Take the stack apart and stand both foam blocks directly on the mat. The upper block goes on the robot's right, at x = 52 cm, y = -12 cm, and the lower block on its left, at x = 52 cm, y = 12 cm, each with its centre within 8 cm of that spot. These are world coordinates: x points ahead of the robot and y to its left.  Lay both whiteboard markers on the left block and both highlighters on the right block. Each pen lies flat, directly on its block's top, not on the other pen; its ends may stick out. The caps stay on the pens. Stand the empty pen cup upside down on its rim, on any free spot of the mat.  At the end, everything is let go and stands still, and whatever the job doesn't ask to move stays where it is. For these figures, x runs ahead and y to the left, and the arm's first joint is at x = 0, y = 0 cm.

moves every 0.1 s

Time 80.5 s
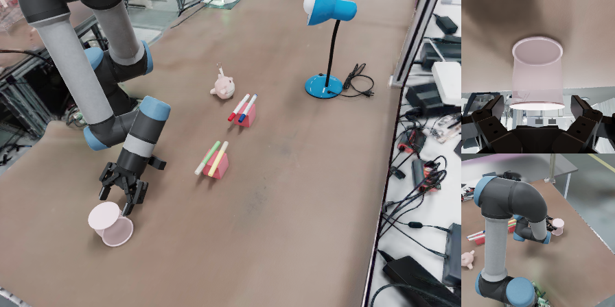C549 R401670353453558433582500443085

R519427528
R513430520
R507451512
R503470506
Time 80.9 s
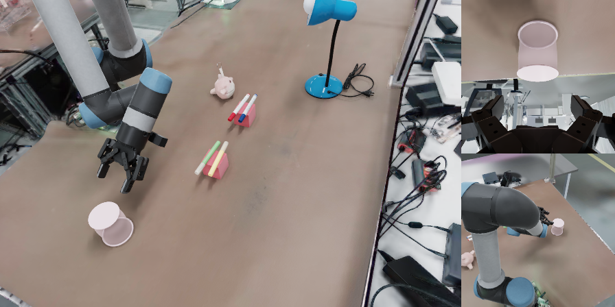C549 R404654359453558433582500443085

R501484502
R501492500
R501495499
R501497499
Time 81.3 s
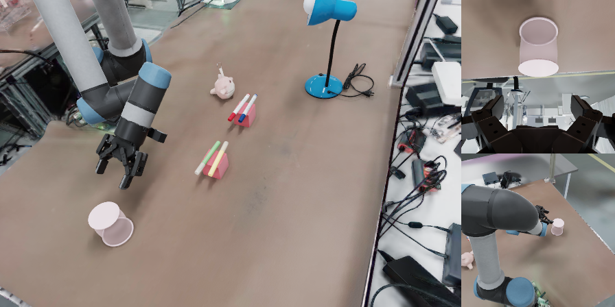C549 R405652360453558433582500443085

R501497499
R501497499
R500497499
R500498499
hold
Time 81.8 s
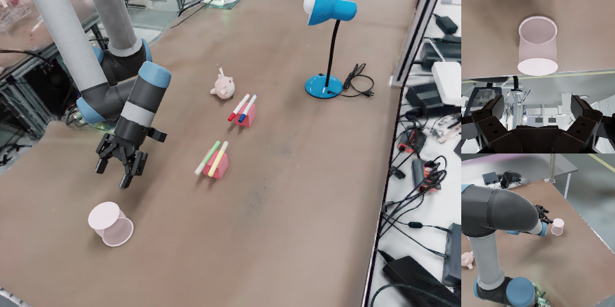C549 R405651360453557433582500443085

hold
hold
hold
hold
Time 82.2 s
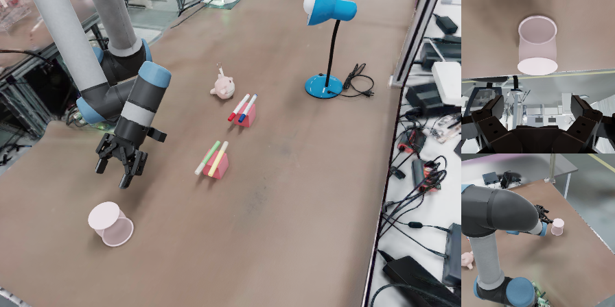C549 R405651359453557433582500443085

hold
hold
hold
hold
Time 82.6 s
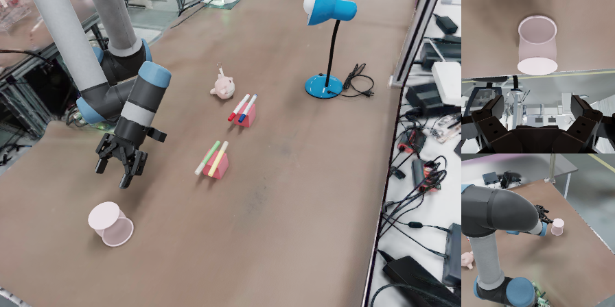C549 R405651359453557433582500443085

hold
hold
hold
hold
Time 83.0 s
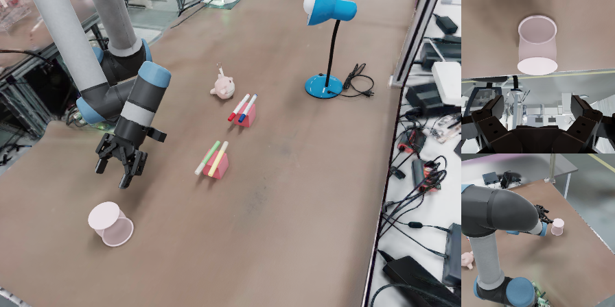C549 R405651359453557433582500443085

done
